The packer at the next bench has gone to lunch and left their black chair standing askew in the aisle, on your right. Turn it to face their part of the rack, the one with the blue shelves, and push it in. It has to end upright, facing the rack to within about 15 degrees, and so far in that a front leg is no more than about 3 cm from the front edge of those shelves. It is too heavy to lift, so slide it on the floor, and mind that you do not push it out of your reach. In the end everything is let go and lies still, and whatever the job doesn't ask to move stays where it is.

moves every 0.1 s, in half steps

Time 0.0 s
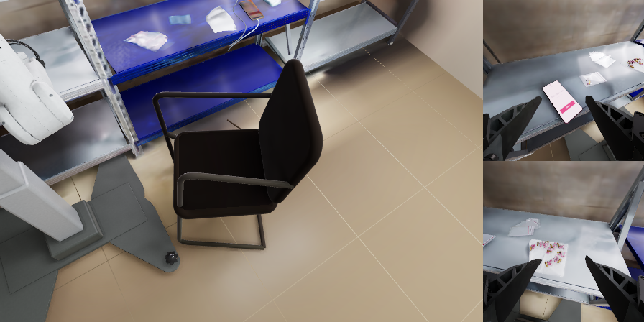C560 R321703448446559560573498568082e402634350 L197706364484559580598498521082e285657304

R515522498496494491500
R529542494494488480500
R553564494491482469493
R564576492488478462493
R576578495489478460484
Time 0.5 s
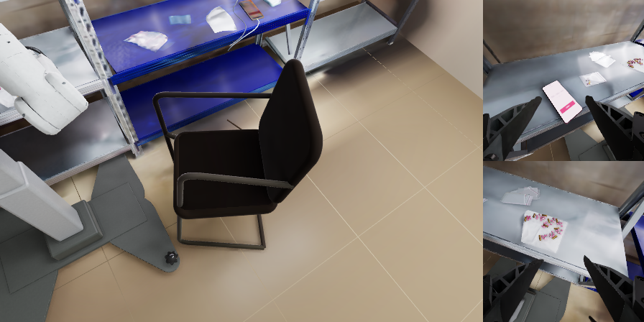C560 R333718446454576547560488579073e408634359 L197706364484559580598498521082e285657304

R578572496488478462487
R585570495489478460481
R587564499489478460487
R593562498486478461482
R592556500488476462487
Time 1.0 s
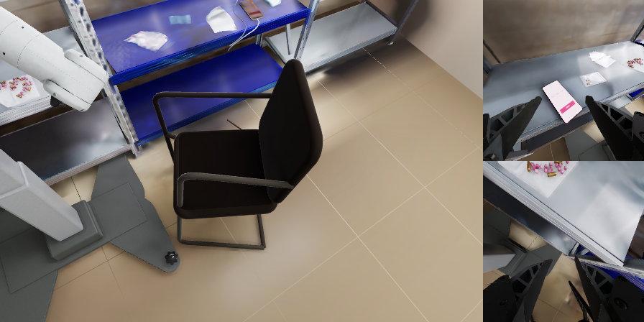C560 R355735444477593530537480591043e417632375 L197706364484559580598498521082e285657304

R597550503487476459482
R598546504487476459487
R599538511488478462482
R601536510486478461487
R605528517487476459491
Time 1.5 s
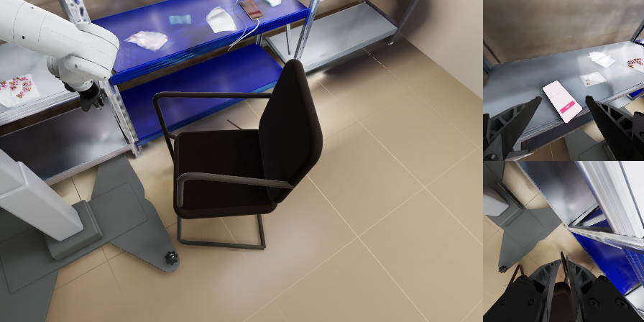C560 R382746446507598516509484598015e421628395 L197706364484559580598498521082e285657304

R603522518489476460500
R603514523489478460500
R602510525487478459500
R589504531489480465500
R578500529491482469500
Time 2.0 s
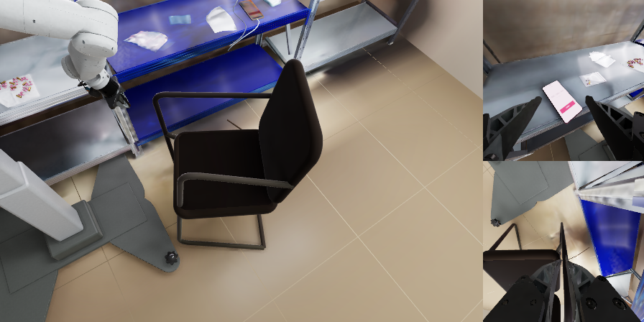C560 R407749451538592510486496599013e420626411 L197706364484559580598498521082e285657304

R557496525493486477500
R539496517495492485500
R519498511498496492500e497506498
R507500504e500506493
hold
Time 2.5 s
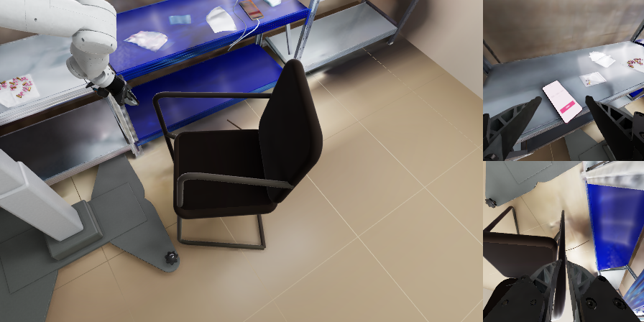C560 R413748454546588509480500598013e419627414 L197706364484559580598498521082e285657304

hold
hold
R516498500
R532498501
R550496507
R555496510
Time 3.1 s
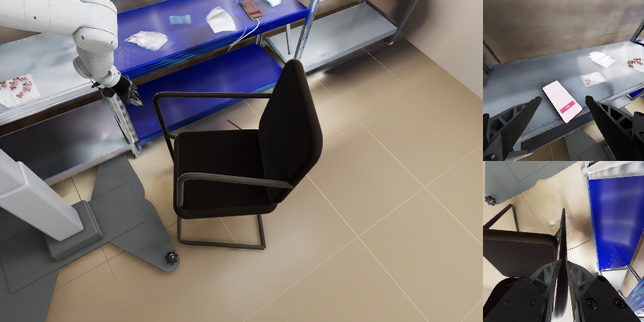C560 R420748454545589509480501598013e420625414 L197706364484559580598498521082e285657304

R555496510
R550498510
R545498511504502500500
R543496514507504500500
R546494516508504498500
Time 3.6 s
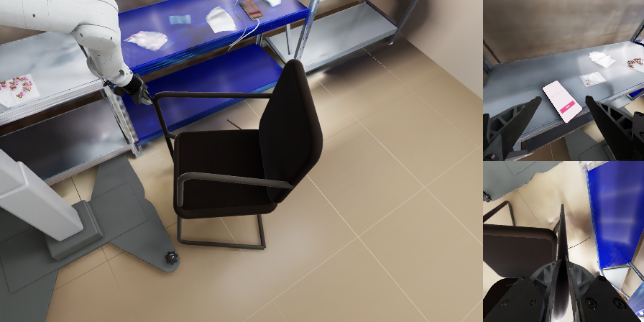C560 R429748457544589511481497598013e421622413 L197706364484559580598498521082e285657304

R561492523512506496500
R568492518512510496500
R571492510510510495500
R574494505510510495500
R579494501509512494500
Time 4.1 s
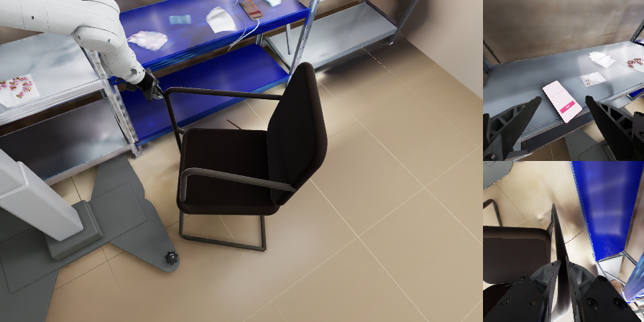C560 R440747465543588520486485598014e422621410 L197706364484559580598498521082e285657304

R578494498509512494500
R578496498509512494500
R578496498509514494500
R577498500510514495500
R576498502511514493500
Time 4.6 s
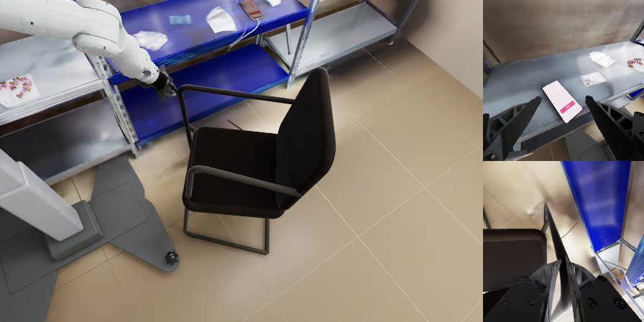C560 R453746470546585526494473596014e422624407 L197706364484559580598498521082e285657304

R573498503511514493500
R572500501510514495500
R572500501510514495500
R574498501511516493500
R575498499511516493500
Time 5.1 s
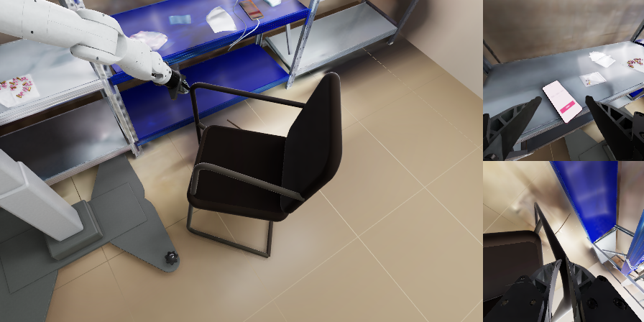C560 R466746476549581533502461592014e419630407 L197706364484559580598498521082e285657304

R574500498509514494500
R574500498509514494500
R564496495509514494500
R555494491507512492500
R527470472500510493500
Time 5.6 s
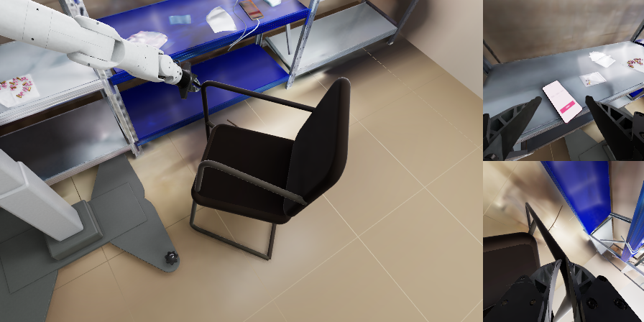C560 R477744479554576536510452587014e416633408 L197706364484559580598498521082e285657304

R501444452493508496500
R502432412483506497500
R497434397480506502500
R512444381478508501514
R521452377478508501514
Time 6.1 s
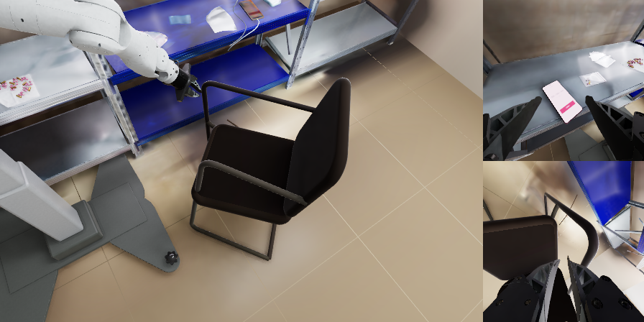C560 R479729454557580519518465592022e427612397 L197706364484559580598498521082e285657304

R525462370478510501521e512448435
R531466369478512501515e506462429
R529474372480514502520
R529478375481512500513
R530484371480510502507e494486438
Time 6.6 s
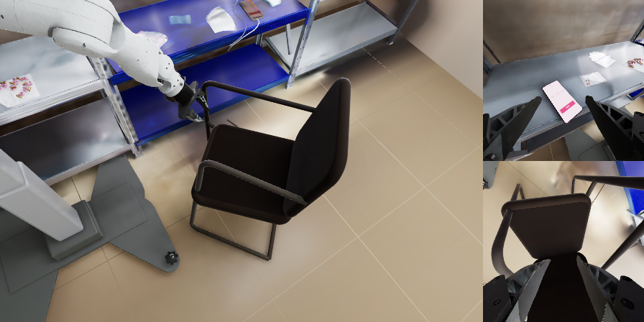C560 R487722420557582497528484595052e429602382 L197706364484559580598498521082e285657304

R531488369480510502500e487500429
R529496372483514501500
R529500372481514500500
R526504380484508500500
R522506391490504501500e479518445
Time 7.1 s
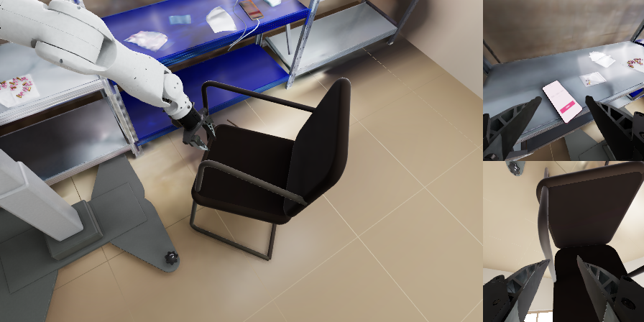C560 R494722388555581480536499593053e426602370 L197706364484559580598498521082e285657304

R514508419e476524443
R508510444
R504506482
R502502492
hold
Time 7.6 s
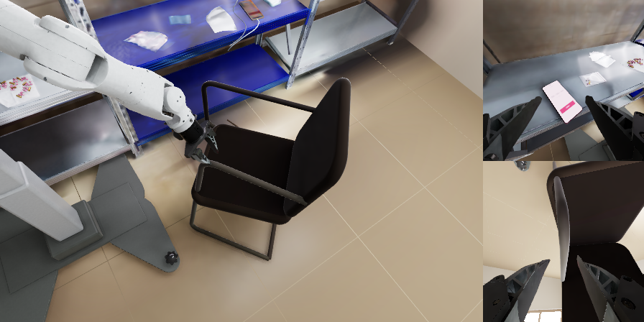C560 R496723378554581478537500593053e423606363 L197706364484559580598498521082e285657304

hold
R507518500502500501500
R516534496502500504500
R527550493503502507500
R537560490503502507500e489578526
R535558489501502503494e486580531
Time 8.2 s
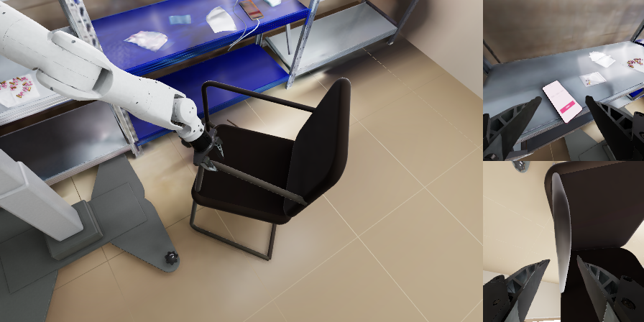C560 R502734375550584479537501593052e422616367 L197706364484559580598498521082e285657304

R530552490500504500494
R522538495500500500490
R515526498501500498493
R508512498501500498489
R504504505500500500489
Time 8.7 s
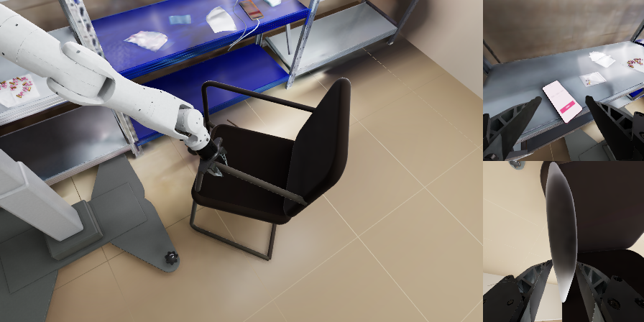C560 R506741374550584479538500592035e420627374 L197706364484559580598498521082e285657304

R502500504500500500489
R501500503500500500489
R501500503500500500489
R499500502500500500492
R500500500500500500493
